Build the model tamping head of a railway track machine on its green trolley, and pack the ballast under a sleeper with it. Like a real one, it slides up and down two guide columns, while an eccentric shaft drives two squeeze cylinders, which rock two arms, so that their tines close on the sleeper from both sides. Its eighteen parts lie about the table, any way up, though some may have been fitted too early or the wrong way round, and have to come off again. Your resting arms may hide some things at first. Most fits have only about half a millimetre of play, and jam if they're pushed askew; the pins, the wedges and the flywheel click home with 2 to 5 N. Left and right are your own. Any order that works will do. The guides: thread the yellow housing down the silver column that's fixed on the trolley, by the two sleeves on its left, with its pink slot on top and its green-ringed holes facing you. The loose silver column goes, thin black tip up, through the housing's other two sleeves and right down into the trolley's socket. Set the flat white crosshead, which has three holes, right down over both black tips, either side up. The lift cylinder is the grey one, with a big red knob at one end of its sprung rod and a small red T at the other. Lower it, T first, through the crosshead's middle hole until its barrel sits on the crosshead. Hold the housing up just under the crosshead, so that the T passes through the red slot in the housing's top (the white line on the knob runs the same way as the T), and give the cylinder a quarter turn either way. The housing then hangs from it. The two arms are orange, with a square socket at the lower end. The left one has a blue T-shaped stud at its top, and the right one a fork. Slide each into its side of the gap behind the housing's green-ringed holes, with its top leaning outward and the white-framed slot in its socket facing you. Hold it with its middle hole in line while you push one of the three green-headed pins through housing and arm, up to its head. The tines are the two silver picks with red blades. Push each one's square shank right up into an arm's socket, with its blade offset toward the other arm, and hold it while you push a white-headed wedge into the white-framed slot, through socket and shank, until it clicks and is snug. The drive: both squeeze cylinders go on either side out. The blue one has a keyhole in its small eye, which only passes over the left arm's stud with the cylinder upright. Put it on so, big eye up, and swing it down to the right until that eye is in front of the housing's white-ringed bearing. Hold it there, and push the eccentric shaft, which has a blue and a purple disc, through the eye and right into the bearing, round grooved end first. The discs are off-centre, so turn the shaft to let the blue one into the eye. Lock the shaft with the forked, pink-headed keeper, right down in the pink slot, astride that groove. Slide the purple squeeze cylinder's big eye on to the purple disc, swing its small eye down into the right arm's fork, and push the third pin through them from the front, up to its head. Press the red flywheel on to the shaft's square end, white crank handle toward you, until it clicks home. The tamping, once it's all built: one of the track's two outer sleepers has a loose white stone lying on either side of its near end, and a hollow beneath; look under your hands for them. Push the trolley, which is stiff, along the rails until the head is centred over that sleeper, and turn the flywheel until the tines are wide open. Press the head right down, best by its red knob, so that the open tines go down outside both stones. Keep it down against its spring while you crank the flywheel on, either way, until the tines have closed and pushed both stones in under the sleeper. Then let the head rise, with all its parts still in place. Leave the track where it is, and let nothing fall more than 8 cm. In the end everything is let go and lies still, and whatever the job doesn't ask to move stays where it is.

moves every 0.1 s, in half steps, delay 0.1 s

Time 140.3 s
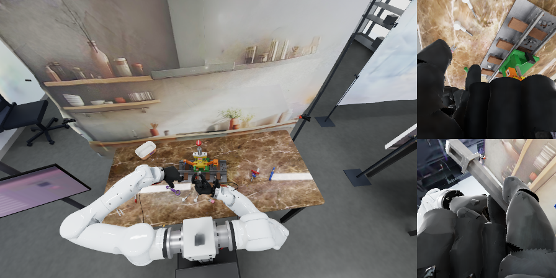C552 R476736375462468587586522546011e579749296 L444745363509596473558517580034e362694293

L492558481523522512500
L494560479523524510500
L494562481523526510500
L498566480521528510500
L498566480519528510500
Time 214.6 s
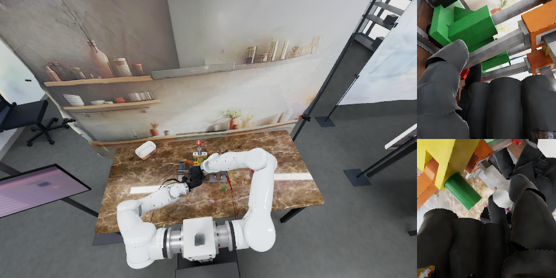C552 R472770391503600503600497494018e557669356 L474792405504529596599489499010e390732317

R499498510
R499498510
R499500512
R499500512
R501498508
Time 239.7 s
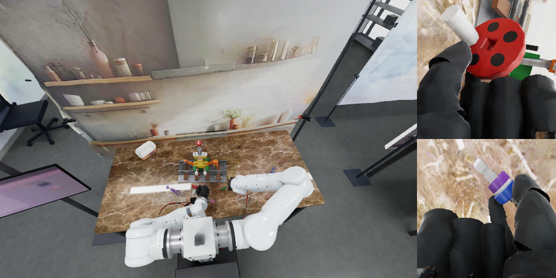C552 R547793371532588464527456415023e595682336 L476798374453580536540483590007e406752300

R530536503499528488490 L504530500487472493496e551520489
R524532500499522490490 L502528498489478493496
R514530497499512494490 L502524500494488497496
R504526498 L502520500498494500496
R500522498498502500490 L500518500
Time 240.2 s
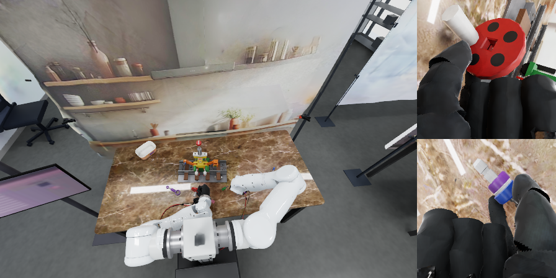C552 R553800372531585458507454412023e591687341 L477805373451585520522490597007e416755298

R502518498e500518500 L502514502
R502518498e500518500 L502514502
R502518496 L502512500500498498496
R502518498500502500490 L502514500
R500512500 L504510500
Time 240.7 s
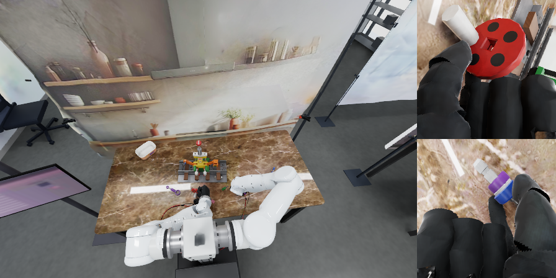C552 R554804372531585457506453412023e590690342 L477809373451585519520490597007e417756298

R500508498 L502504500
R498504498
hold
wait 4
R500504500 L502502502
R502508500 L502506502
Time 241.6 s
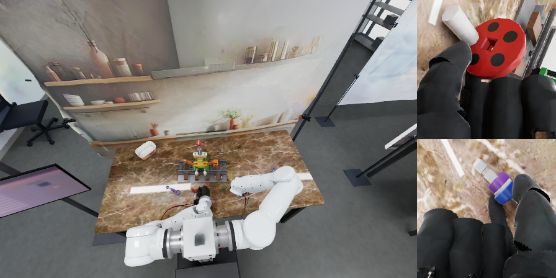C552 R553806371531585457505453412023e590691342 L477810373451585519520490597007e418756298

R502510500498500498490 L500510502
R502510500 L498512502
R502506500 L498508500
R500500500 L500500500500500500497
hold
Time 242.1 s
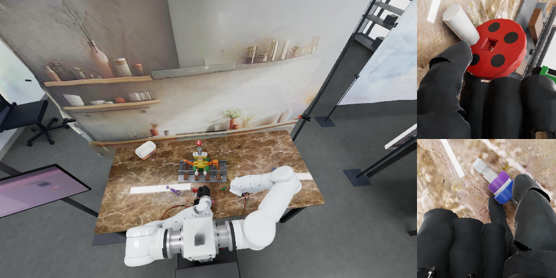C552 R554807372531584456505453412023e589692343 L477811374452585520520489597007e418756298

R500498500
R500496498
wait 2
R504502500 L498504500
R506506499 L496506498
R506506499 L494508497498498502497
R500500500 L500500500500500500497
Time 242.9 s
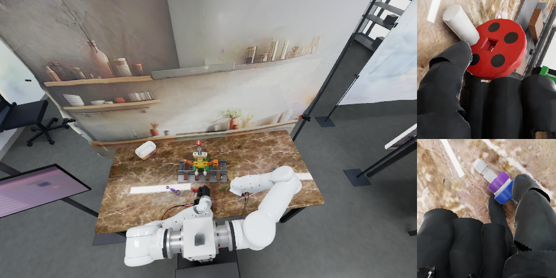C552 R553807372531585456505453412023e589692343 L477811374452585520520489597007e418756298

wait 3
R502504500 L498504500
R502506498 L496506498498500502497
R502506498 L494508495
R500500500 L500500500500500500497
hold
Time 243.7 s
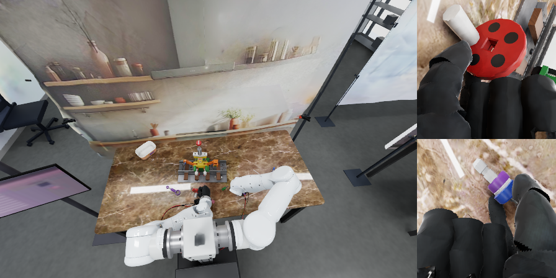C552 R554807372531584456505453412023e589692343 L478811374452585520521489597007e418756298

R500498500
hold
R502502498 L498504498
R505506494 L496506498498500502497
R503506494 L494508495
R500500500 L500500500500500500497
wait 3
R500500500500500500516 L500500500500500500517
R500500500500500500516 L500500500500500500517
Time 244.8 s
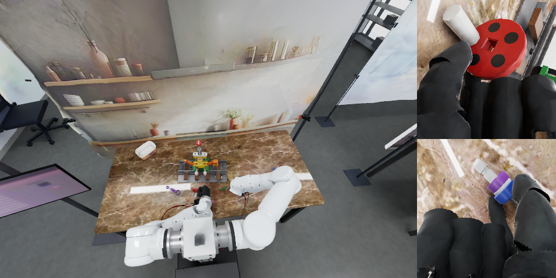C552 R553807372531584456505453412023e588692343 L478811374452585520521488597007e418756298

R500500500500500500514 L500500500500500500512
hold
hold
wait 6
R499476508 L510494497
R497456514502498500500 L521490494
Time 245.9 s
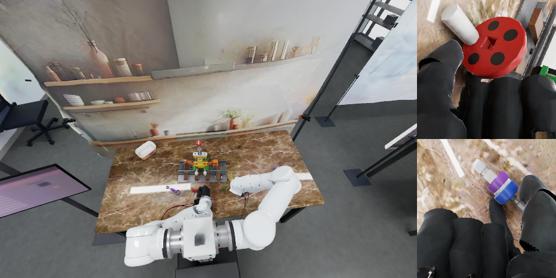C552 R554807372531584456505452412032e589692343 L478811374452585520520489597018e418756298

R494450520 L527486494
R495468514502496500500 L518490496
R509484511504492502500 L516490497
R521492508506490503500 L516490497
R526496504506490501500 L516490497
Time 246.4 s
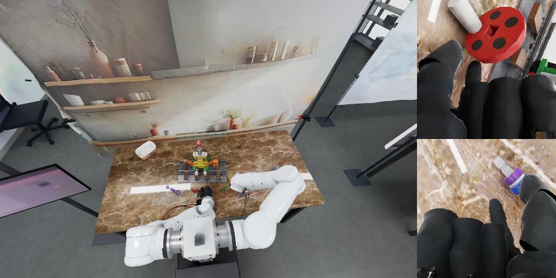C552 R554799376532586460509455411033e591687341 L482809372452585520520489597018e421756298

R520496506504492500500 L512492499
R516496503504494500500 L512492499
R516496505504494500500 L512492499
R514498503504492500500 L512492499
R516498505504492500500 L512492499
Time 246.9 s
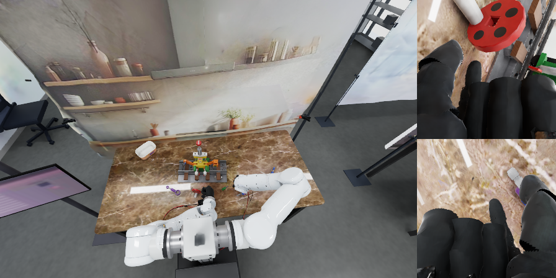C552 R558798377535587466516459410033e595686337 L484807372452586520520489597018e423757298

R512498501 L508494501
R506498501 L504496502
hold
hold
hold
R527498508508486503491
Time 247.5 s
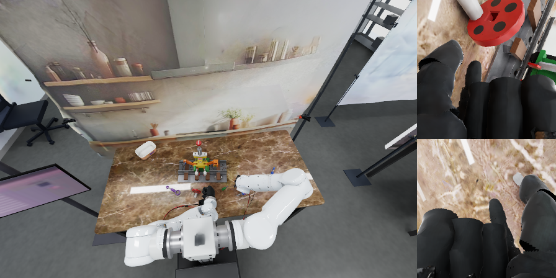C552 R560798378535588468518460410033e597685335 L485806372452585520521489597018e424757298

R557498519516470503491 L500498500
R550500506508484501495
R549500508508484501500
R558496523516472503500
R553500509510484501500
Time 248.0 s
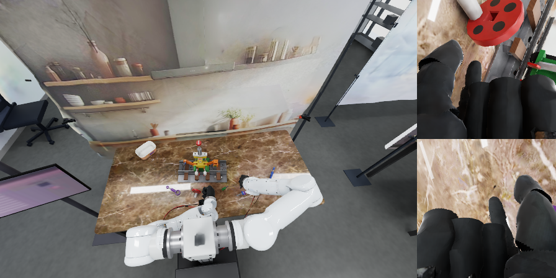C552 R569797382538591485538470413026e603684326 L485806372452585520521489597018e424757298

R551500509508484501500
R556496521514470503500
R555500513510484501500e523514448
R555500513510484501500e518518451
R558496523516472503500
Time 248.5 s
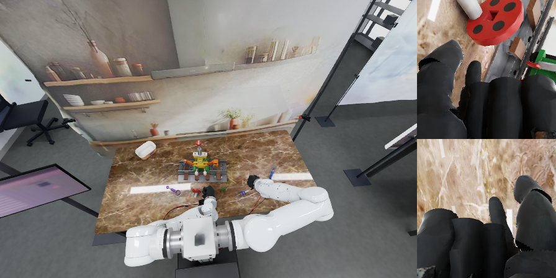C552 R582797386538593502555479419026e610686313 L486806372452585520521489597018e424757298

R553500513510484501500
R555500515510484501500
R558496523516472503500
R557500515510484501500
R551502509508486499500
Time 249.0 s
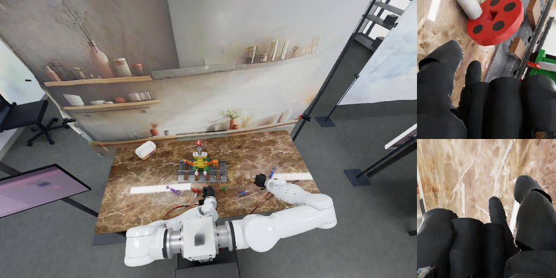C552 R594796391532592520572490431026e612688307 L486806372452585520521489597018e424757298

R545500514512478501500
R555502513510480501500
R536504505504490498500
R528502506504492498500
R521500508506488501500
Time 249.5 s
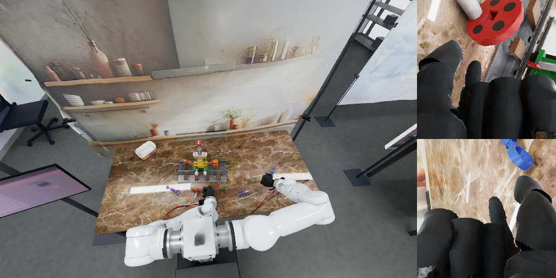C552 R603796393527591531581495442026e611688311 L486806372452585520521489597018e424757298

R527500508506490501500
R524502506504492500500
R520502506504494498500
R518502506504494498500
R516500503504494500500
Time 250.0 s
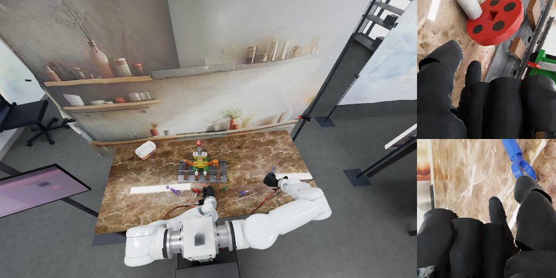C552 R608795395524590537586498448026e609690315 L486806372452585520521489597018e424757298

R516500505504492500500
R512502503
R506502503
hold
hold
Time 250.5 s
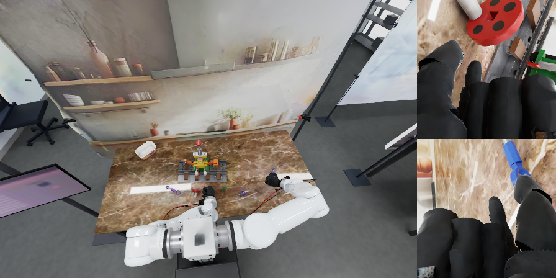C552 R610796396522589540588499452026e608691318 L486806372452585520521489597018e424757298

hold
R499518506
R501534510
R501538506500500500500
R506532503
R504528502
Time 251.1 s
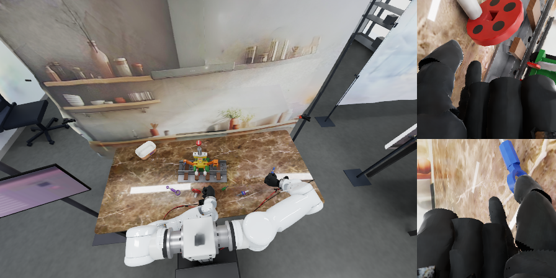C552 R610800398522589541587501451026e605695322 L486806372452585520521489597018e424757298

R502522502
R502518502
R502512502
R502512502
R502514502
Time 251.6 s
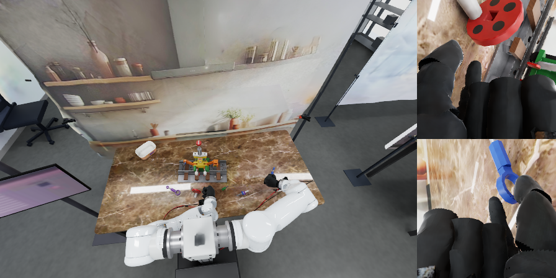C552 R611805399522589540587500451026e603700325 L486806372452585520521489597018e424757298

R502516502
R502512502
R502506500
hold
hold
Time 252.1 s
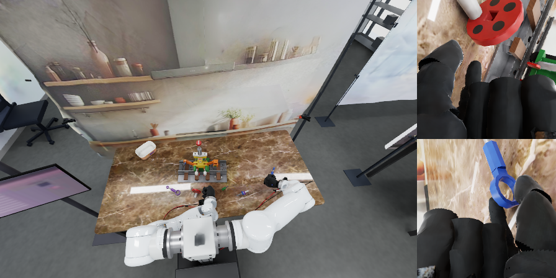C552 R611807399522589540587500451026e601703326 L486806372452585520521489597018e424757298

hold
R500500500500502500475
R500500500500502500475
hold
hold
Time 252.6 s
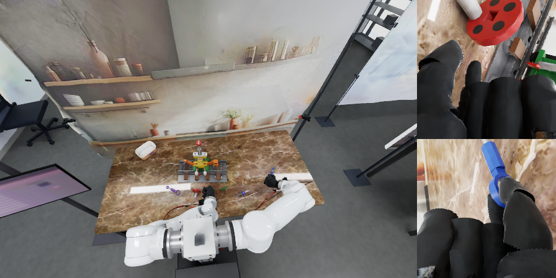C552 R611808399522589540587500451006e602702326 L486806372452585520521489597018e423757298

hold
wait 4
R490472497500494498497 L507486493503506490513
R480442494500490498497 L511472485504512480513
R480432502502492502497 L512472479504512478507
R458450498502482502497 L512470481504514476500
